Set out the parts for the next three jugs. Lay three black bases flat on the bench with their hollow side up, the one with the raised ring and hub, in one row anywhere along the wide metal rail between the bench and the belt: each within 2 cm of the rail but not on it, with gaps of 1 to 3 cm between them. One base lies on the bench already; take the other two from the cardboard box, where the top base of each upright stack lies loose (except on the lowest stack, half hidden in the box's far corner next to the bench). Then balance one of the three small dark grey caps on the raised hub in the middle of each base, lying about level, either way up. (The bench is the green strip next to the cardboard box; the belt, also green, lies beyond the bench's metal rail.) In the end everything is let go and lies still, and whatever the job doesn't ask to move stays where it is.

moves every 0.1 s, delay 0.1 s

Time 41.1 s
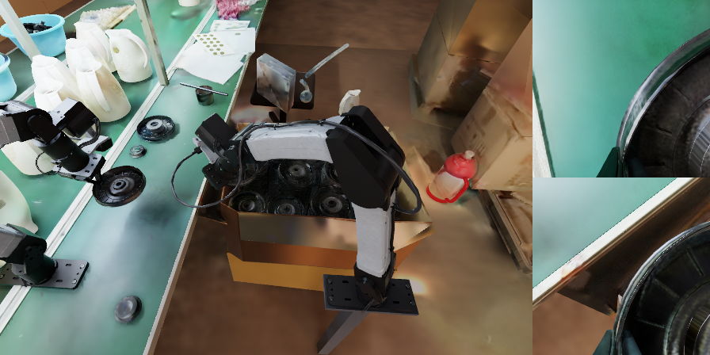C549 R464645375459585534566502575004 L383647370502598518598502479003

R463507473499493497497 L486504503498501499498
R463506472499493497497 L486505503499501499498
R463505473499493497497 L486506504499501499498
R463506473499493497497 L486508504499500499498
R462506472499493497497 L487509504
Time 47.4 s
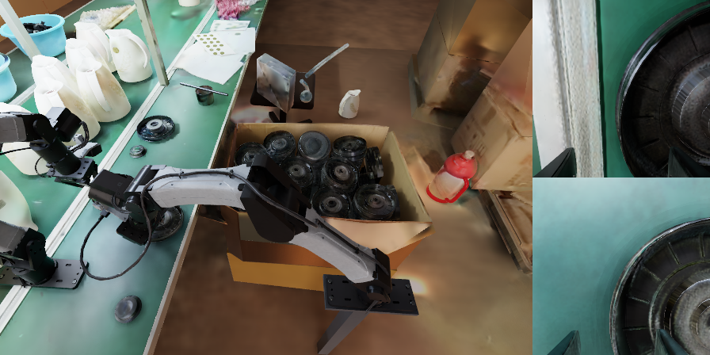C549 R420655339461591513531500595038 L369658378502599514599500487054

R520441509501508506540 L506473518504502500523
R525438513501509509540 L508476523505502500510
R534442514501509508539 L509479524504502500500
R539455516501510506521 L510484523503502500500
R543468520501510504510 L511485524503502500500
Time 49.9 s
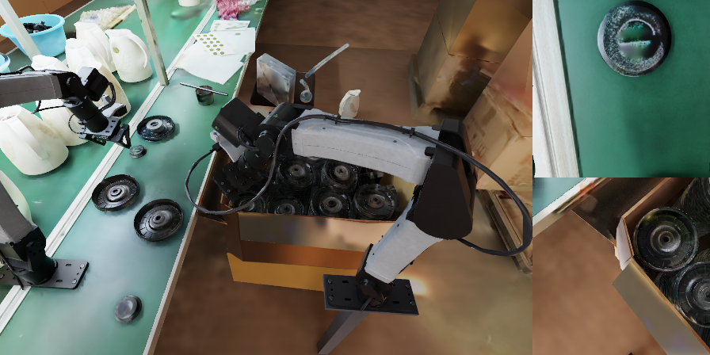C549 R486625356466589531567500574098 L381649412504598521598500480085

R532489505500503502500 L511497519504502500500
R531489504500503502500 L512497518504502500500
R533492504500503502500 L513496519506502501500
R537492505500504502500 L513497520506501501500
R532491503500503502500 L511498516505501502500
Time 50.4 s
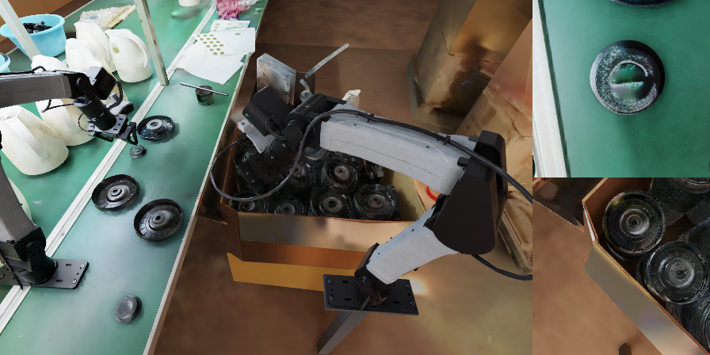C549 R500622360469589534573499569098 L383652418505597524598500478085

R521494500 L508495513504500501500
R516497498 L505499512503500501500
R515498498 L503503511
R515497498 L503506510
R513496498 L502506507501500500500
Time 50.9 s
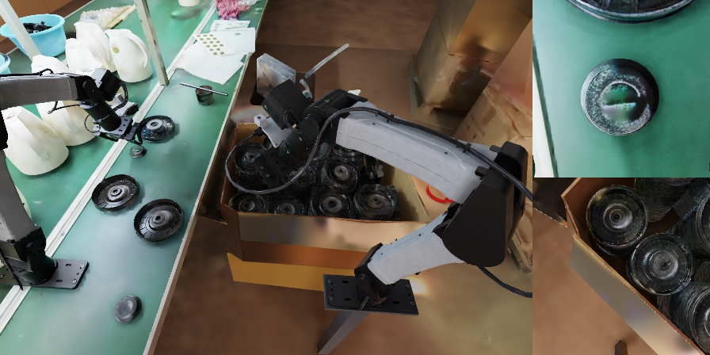C549 R507620362470589535575499567098 L385654421506596526597500477085

R512497497 L501508503
R512497497 L501510502
R511497496 L501511501498501501500
R511497497 L500513500
R509497496 L501511500
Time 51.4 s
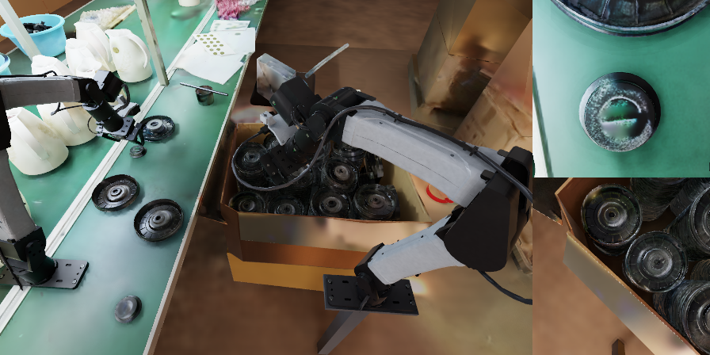C549 R510619363470589534574499567098 L386656422506596527597500477085

R508498496 L501506500
R506498495 L500504499
R506499495 L500504499
R506499495 L500503500
R506499496 L500503500
R505498496 L501503500
R505498496 L501503500
R505498496 L500503500
R505498496 L500503500
R505498496 L501503500
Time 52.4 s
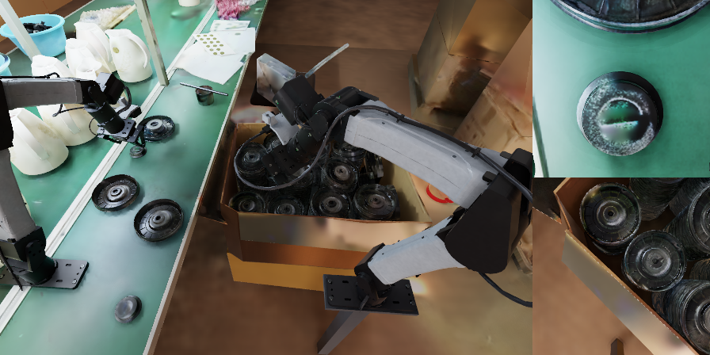C549 R511619363470589534574499567098 L386658422506596526597501477085

R504498496 L500503500
R502499498 L501503500
L501503500
L501503500
L500503500
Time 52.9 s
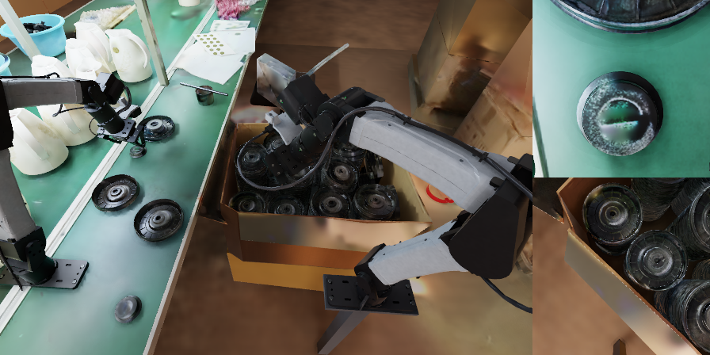C549 R512619362468589534574501567098 L386658422506596526597501477085

L500503500
L500502500
L500502500
hold
L501502500
L501502500
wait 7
L500508503
L499515505
L499520504
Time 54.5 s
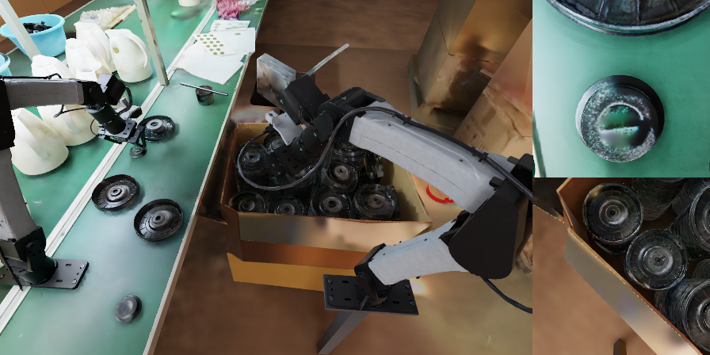C549 R512619362468589534574501567098 L386659423506596527597501477085

L499515499
L499512499
L499510500
L499511500
L499513499
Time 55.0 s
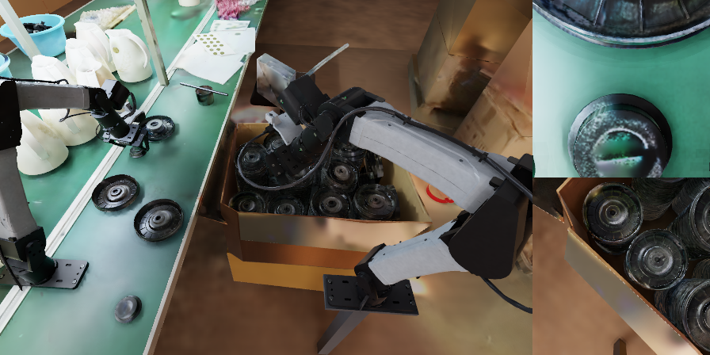C549 R512619362468589534574501567098 L386665425506596527597501476085

L499509499
L499509498
L498509498
L498510497
L498508497
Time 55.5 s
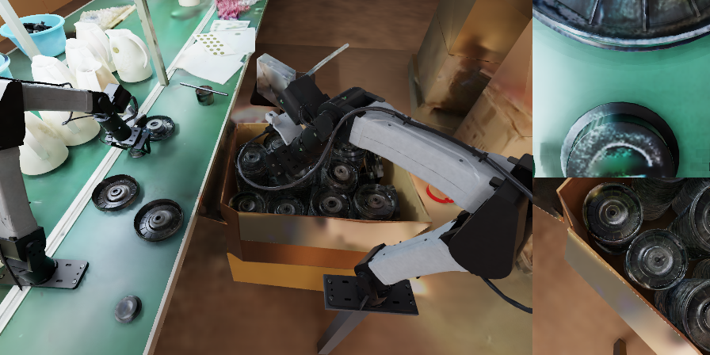C549 R512619362468589534574501567098 L386668425506596527597501476085

L498505497
L499502498
L499502498
L499502498
L499502498
L499501498
L499501498
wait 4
L499501499500500500460
L499501499500500500460
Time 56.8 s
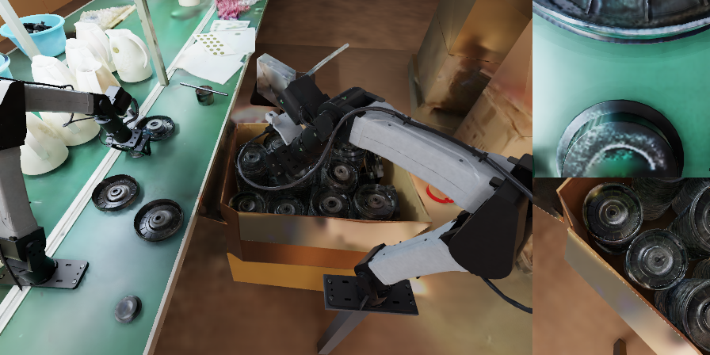C549 R512619362468589534574501567098 L386669425506596526597501476074

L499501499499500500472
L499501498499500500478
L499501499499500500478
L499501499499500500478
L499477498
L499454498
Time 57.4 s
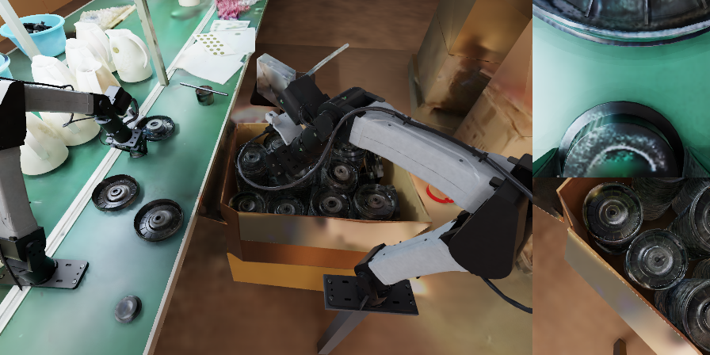C549 R512619362468589534574501567098 L386669424505597526597501476058

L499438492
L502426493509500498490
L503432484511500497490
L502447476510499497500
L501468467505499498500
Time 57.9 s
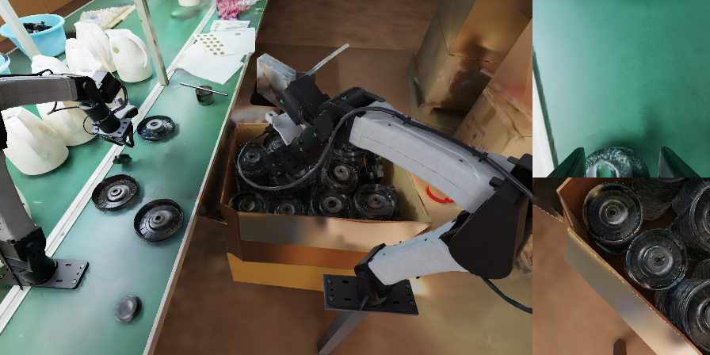C549 R512619362468589534574501567098 L384653416505597523597501476036

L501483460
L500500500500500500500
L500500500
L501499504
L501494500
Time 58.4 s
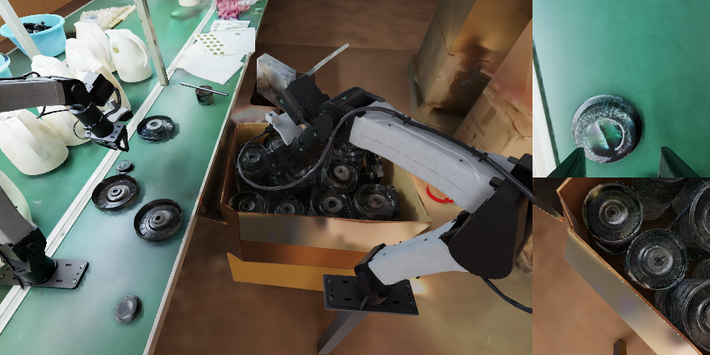C549 R512619362468589534574501567098 L384651408505597522597500475036

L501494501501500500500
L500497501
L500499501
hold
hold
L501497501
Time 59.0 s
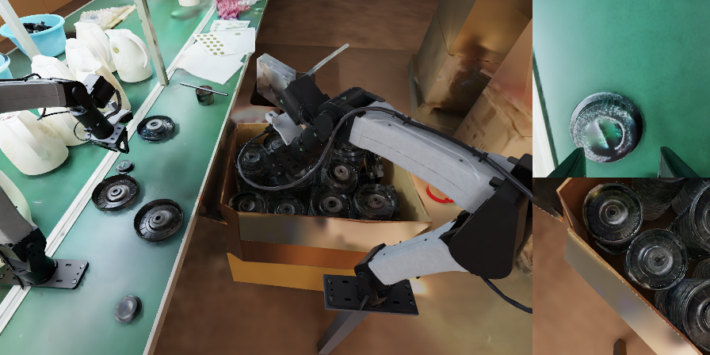C549 R512619362468589534574501567098 L384652408505597522597500475036

L501497501
L500497501
L500497500
L500497500
L500497500
L500497501
L500497501
L500497501
L501497501
L501497501
L500497500
L500497500
L500497501
L500497501
L500497501
L501497501
L501497501
L500497501
L500497501
L500497501
L501497501
L501497501
L500497501
L498501499499493500540
L496504496498486499540
L495505496497479499519
L495505496496476499500
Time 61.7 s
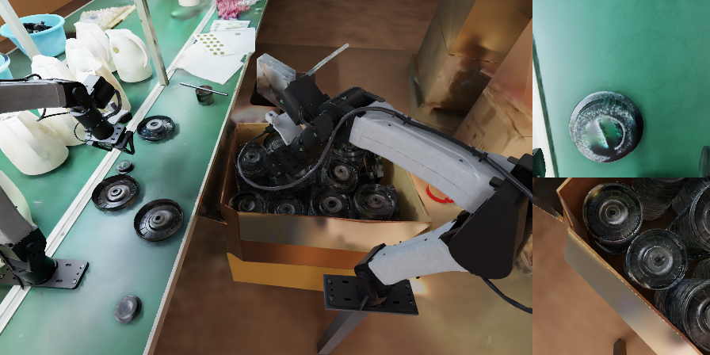C549 R512619362468589534574501567098 L384653408504597522598500481075

L495504497496474499500
L496505497495473499500
L497504499496473500500
L499502501497473500500
L500498504498473499500
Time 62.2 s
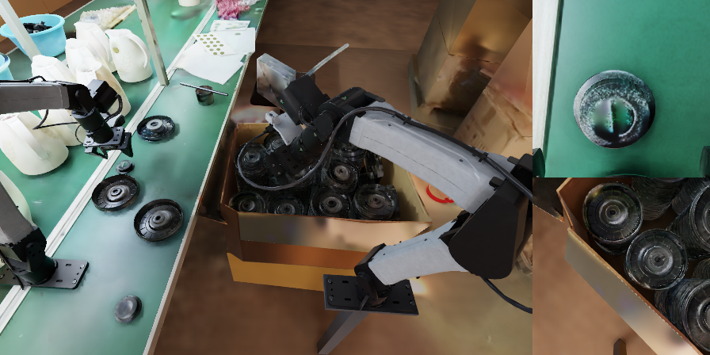C549 R512619362468589534574501567098 L382656405499599516599499511075

L500497506498473499500
L499497506498473499500
L499498505499473500500
L498487506503472500500
L498475508507471500500
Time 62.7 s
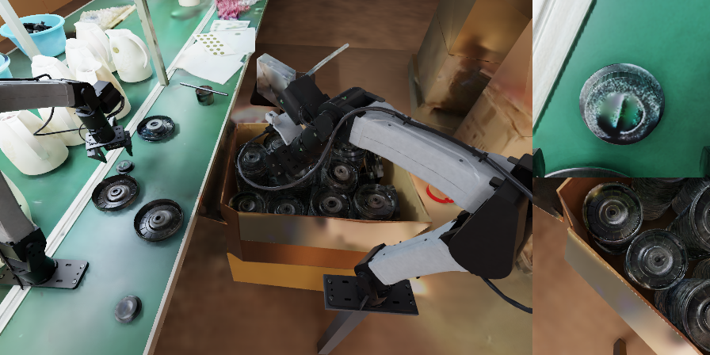C549 R512619362468589534574501567098 L381657404496599510591500541075

L498482507506479500500
L499491505504487500500
L499498503501493500500
L499501502500496500500
L498503501
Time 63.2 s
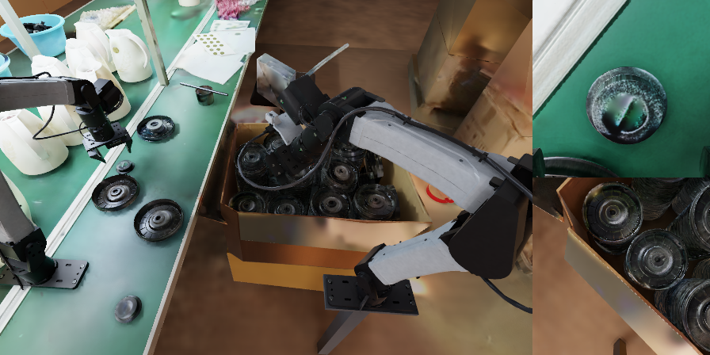C549 R512619362468589534574501567098 L381655404493599510582500557075

L498506500499498500500
L498509498498498500500
L499511497497498500500
L499512497496498500500
L499510497497498500500
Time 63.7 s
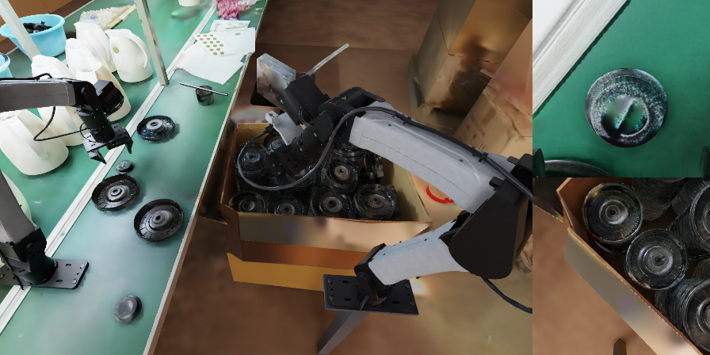C549 R512619362468589534574501567098 L381656404493599510582500557075

L499507498497498499500
L499505498
L499504499
L499504499
L498504499
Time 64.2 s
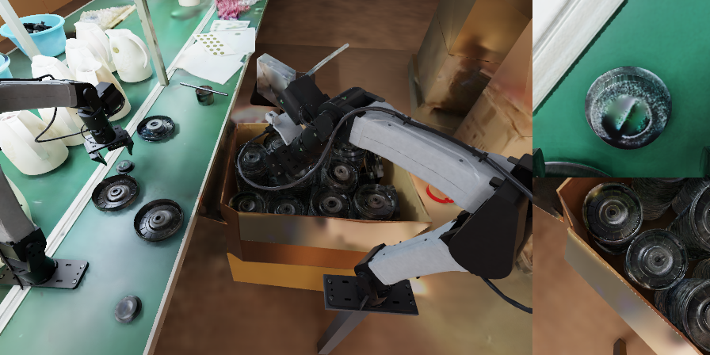C549 R512619362468589534574501567098 L381658404494599509582500557075

L498504499
L498504499
L498504499
L498504499
L498504499
L499502500
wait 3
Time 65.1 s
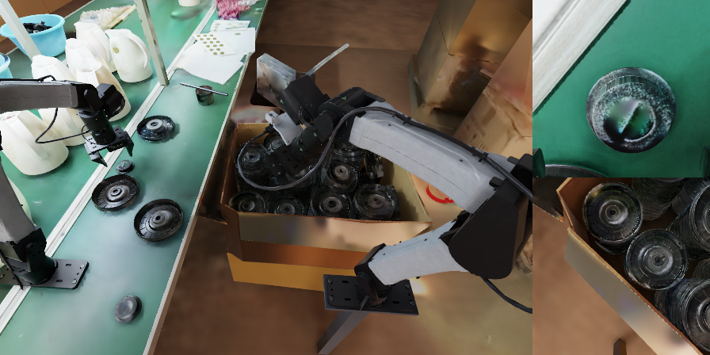C549 R512619362468589534574501567098 L381659404494600507582501558075

hold
L504510500
L508520501
L505526502
L501527500
L500520499
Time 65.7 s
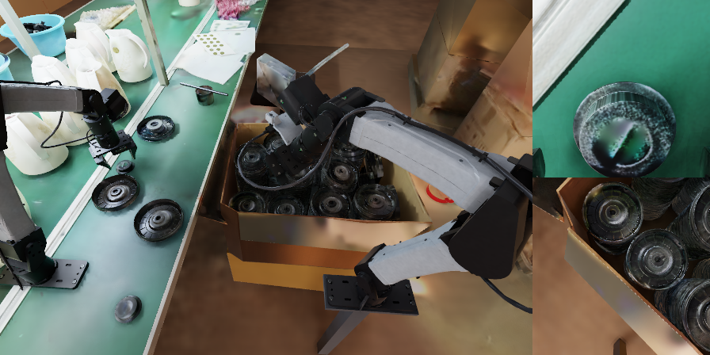C549 R512619362468589534574501567098 L381664405494600508580500559075

L500515499
L500509499500502501460
L500505498500502501460
L500503498500502501481
L500503498500502501489
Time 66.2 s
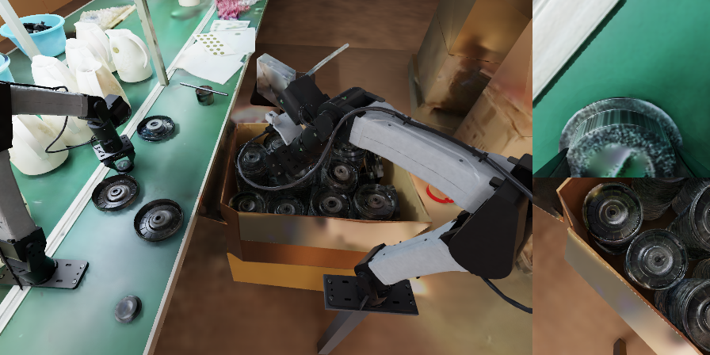C549 R512619362468589534574501567098 L381668405494600507580500559047

L499503497500502501489
L499503497500502501489
L500480497
L500456497
L502439492502508500490
L506427495509515498490
L508440483510519497490
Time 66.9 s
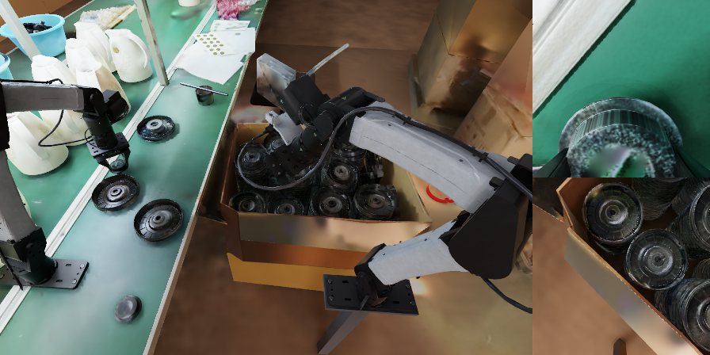C549 R512619362468589534574501567098 L380660400492600500581506558047

L510458474509521497490
L510475464505521499490
L509491457501520500490
L509498456501520500490
L508501456501519500490
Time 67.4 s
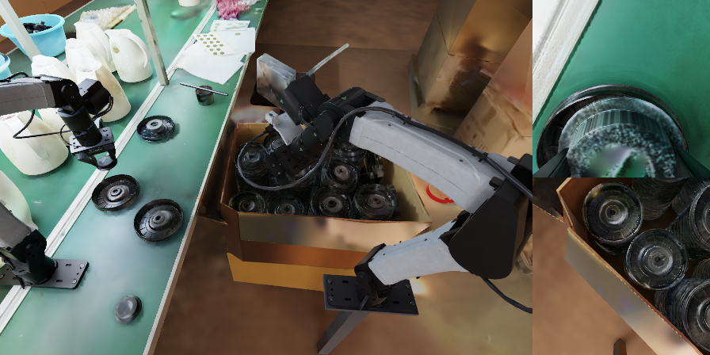C549 R512619362468589534574501567098 L381648388495600507592502540047

L508510469503518500490
L508517482504517500490
L507521489503515501490
L506518490502514502490
L505509494503511501490
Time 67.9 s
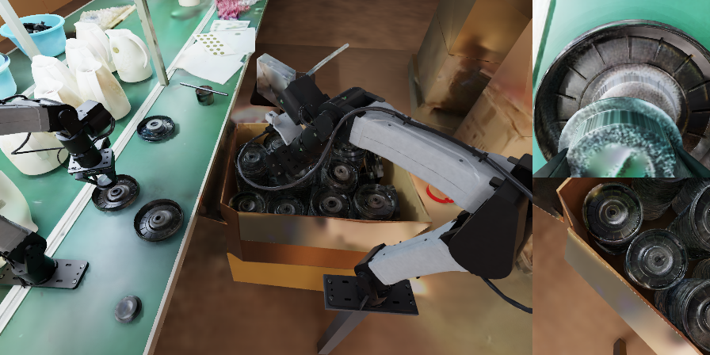C549 R512619362468589534574501567098 L383656377496600508597502524047

L504507497503508500490
L503506500503506499490
L503506501502505499490
L504505500501505499490
L504507500501505499490
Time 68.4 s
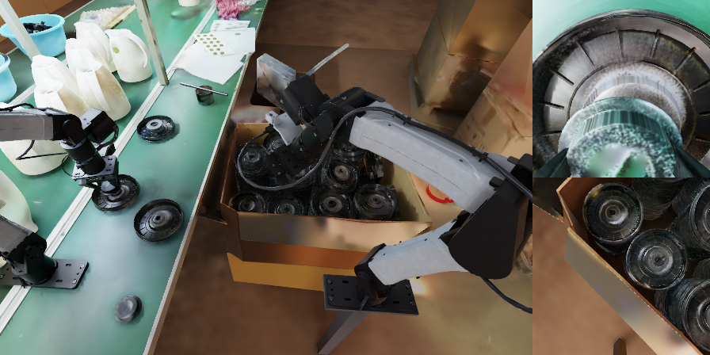C549 R512619362468589534574501567098 L384660376496599509598502518047

L503509500500504499490
L503510499499504499490
L503507499500504499490
L502504499500504500490
L501502498500503500490
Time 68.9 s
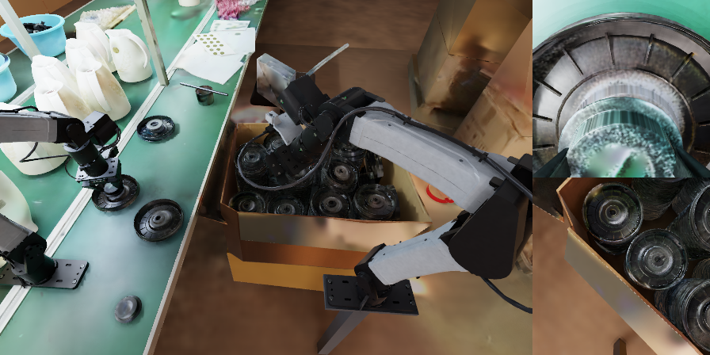C549 R512619362468589534574501567098 L384662377497600509599501517047

L501501499501503500490
L501500499501503500490
L501500499501503500490
L501500499501503500490
L501500499501503500490
L502500499501503500490
L502500500
L502499501
hold
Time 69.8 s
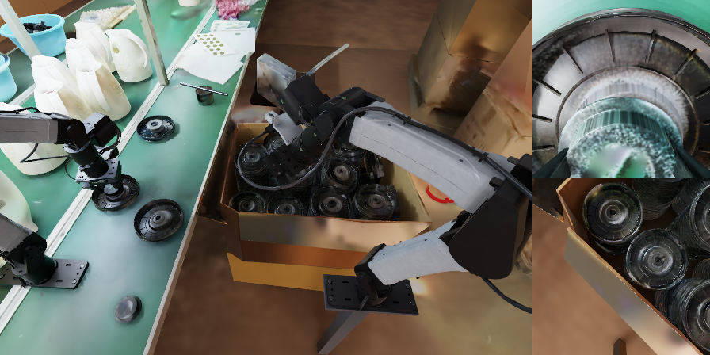C549 R512619362468589534574501567098 L384663376497600509599501516047

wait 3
L504487502504500500490
L507475504508500500490
L506480503506500499490
L503488505504498499490
L501497504501498500490
L500500503
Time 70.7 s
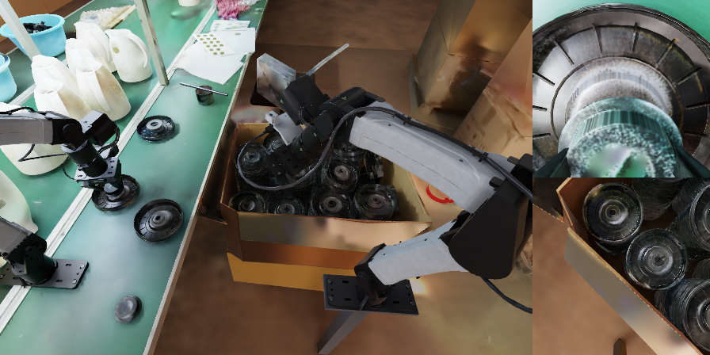C549 R512619362468589534574501567098 L386660376498599512599500513047

L500503503499498500490
L500506501
L500508500497499500490
L500507499
L499506498
L499503499
L499502499
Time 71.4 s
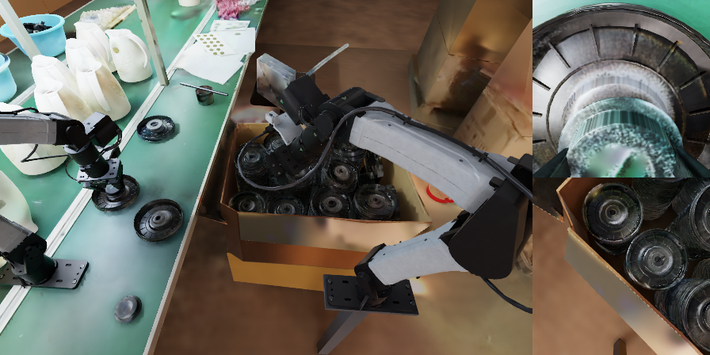C549 R512619362468589534574501567098 L386662376498599511599501513047

L499502500
L499502500
L499502500
L499502500
L499502500
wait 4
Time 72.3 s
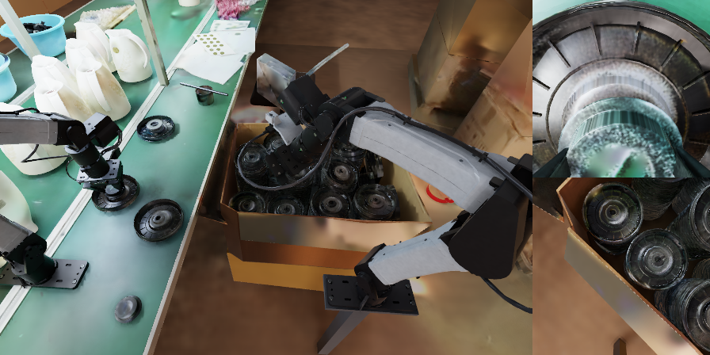C549 R512619362468589534574501567098 L386663376498600510599501513047

hold
L500500500500500500539
L500500500500500500539
L500500500500500500523
hold
hold
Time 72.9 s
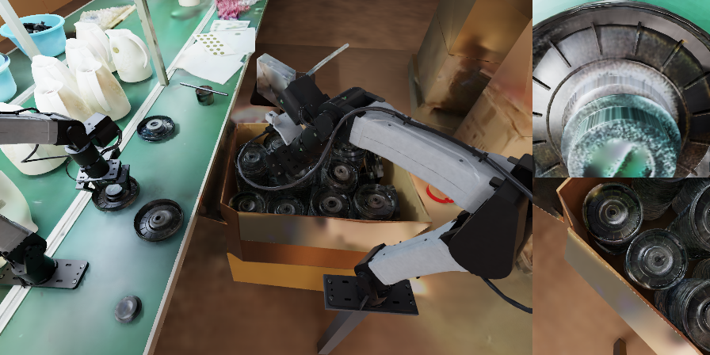C549 R512619362468589534574501567098 L386663376498600510599501513085

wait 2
L500480500
L500461500
L502443503503500499513
L504433509507500497513
L502431504508500497506
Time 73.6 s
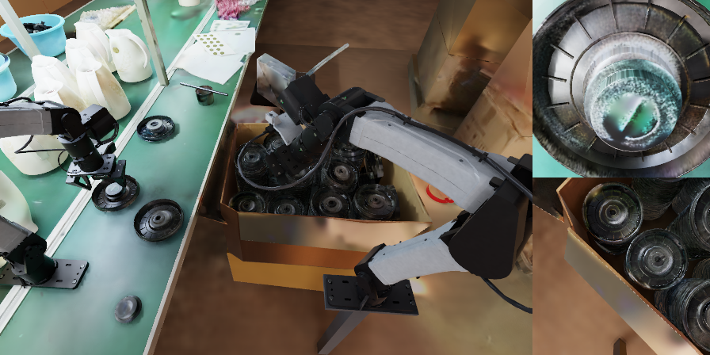C549 R512619362468589534574501567098 L385653373495600504599504513095

L500434499507500497500
L499447498506500497500
L500459499506500497500
L501475500505500498500
L501483501504500499500
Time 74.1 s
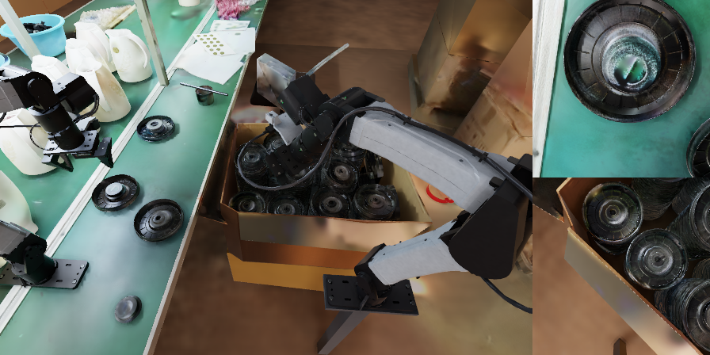C549 R512619362468589534574501567098 L384634372497600507599502513098

L501487501504500499500
L501488501504500499500
L501489501504500498500
L501489501503500498500
L501489500503500499500
L501489501503500499500
L501489501504500499500
L501489501504500499500
L501489501503500499500
L501489501503500499500
L501489501504500498500
L501489501504500499500
L501489500503500499500
L501489500503500499500
L501489501503500499500
L501489501504500499500
L501489501504500499500
L501489501503500499500
L501489500503500499500
L502489501504500498500
L501489501504500498500
L501489500503500499500
L501489500503500499500
L510497492505503499460
L520504483507506499460
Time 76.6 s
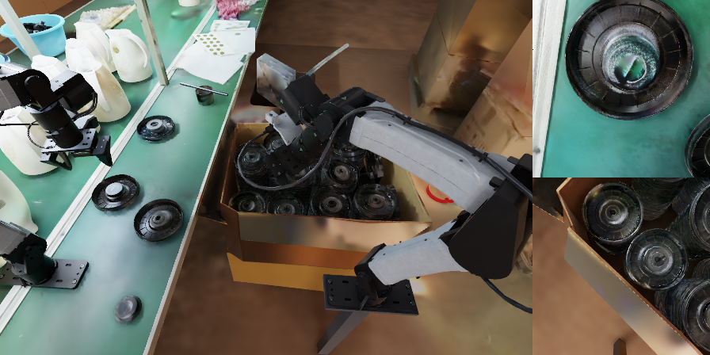C549 R512619362468589534574501567098 L384633372497600507599502513087

L523510476507508499462
L523513473506508500480
L522515473507509500491
L517512479506506501500
L516513480507506501500
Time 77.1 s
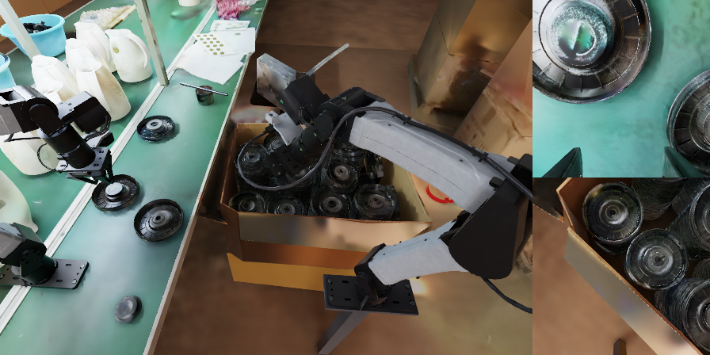C549 R512619362468589534574501567098 L396639361501599514600499497039

L518516481508507501500
L514514483507506501500
L511515488508505501500
L510515492510505500500
L509515492510505500500
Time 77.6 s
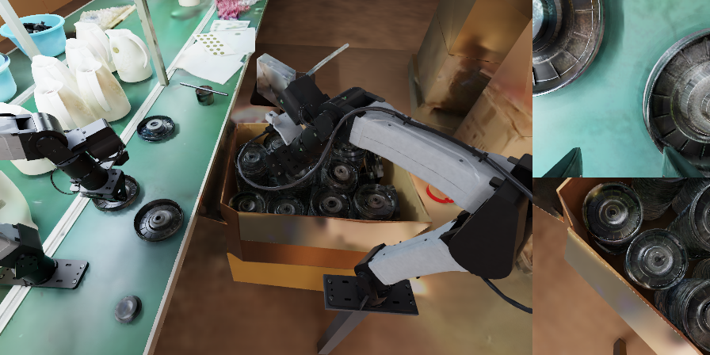C549 R512619362468589534574501567098 L403647355503598520599500486039

L505510495508503501500
L502508499505501501500
L500508501503500501500
L499509501
L499510500
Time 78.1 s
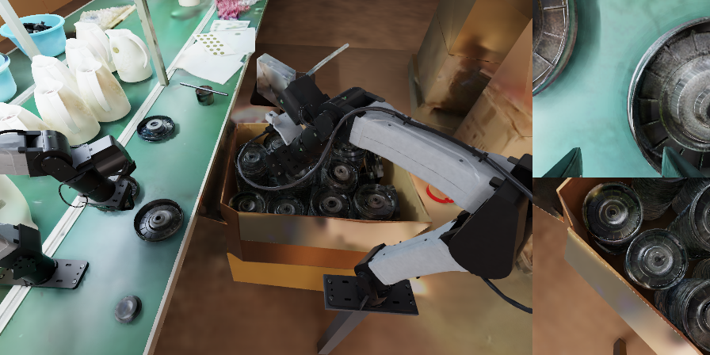C549 R512619362468589534574501567098 L406652354505597525598500482039

L499509500501501501500
L499509500
L499509500500501501500
L499508499
L499505498
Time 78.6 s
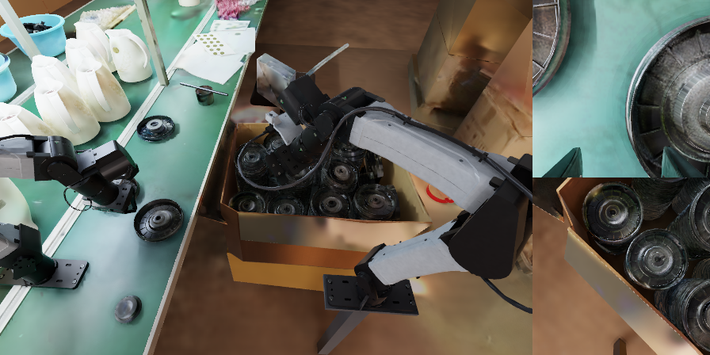C549 R512619362468589534574501567098 L406655354505597525598500482039

L499503499
L499502499
L499502499
L499502498
L499502499
L499502499
L499501499
L499501498
L499501499
L499501499
L499501498
L499501499
L499501499
L499501499
L499501499
L499501498
L499501499
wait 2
L502512503
L505524507
L503529505
